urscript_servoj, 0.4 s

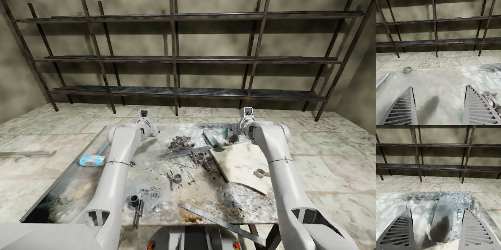R joints -67 0 1 -102 -1 -56 0, 513 -245 140, 89 -2 -45, -2 -100 1, 119. L joints 68 1 1 -102 1 55 -1, 512 224 133, 89 -1 -46, -2 -100 -3, 119. Base. Camera -237 26 589, 86 0 -51, 0 -100 -1
servoj([-1.1764, 0.0008, 0.0167, -1.7819, -0.0165, -0.9695, 0.0003]) # right
rq_move(2) # right
servoj([1.1826, 0.0126, 0.0193, -1.7757, 0.0195, 0.9653, -0.0200]) # left
rq_move(2) # left
set_base([0.000, 0.000, 0.0000])

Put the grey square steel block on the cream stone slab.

set_base([0.020, -0.002, 0.0000])
